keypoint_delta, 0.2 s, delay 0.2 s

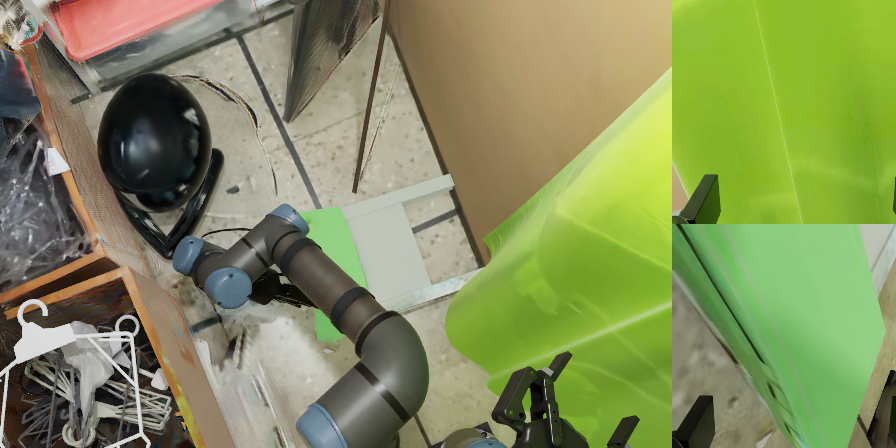R -46 1734 218, 77 60 -23, 58 -80 -17, 88. L 268 866 27, 61 33 72, 72 15 -67, 88. Camera 1808, 0 98 22, 100 0 0

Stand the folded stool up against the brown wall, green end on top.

R502513503515487493500487498 L500500500
